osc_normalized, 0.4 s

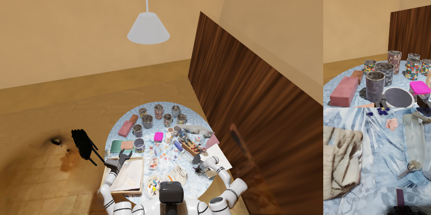R 333 -299 11, 11 13 -99, 77 -64 0, 14. L 426 313 245, 92 -29 -28, -30 -95 2, 62. Camera -46 60 1306, 67 -3 -74, -3 -100 1

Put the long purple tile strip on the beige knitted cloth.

[-0.044, 0.033, 0.167, 0.006, -0.005, -0.016, 1.00, 0.000, 0.000, 0.000, 0.000, 0.000, 0.000, -1.00]
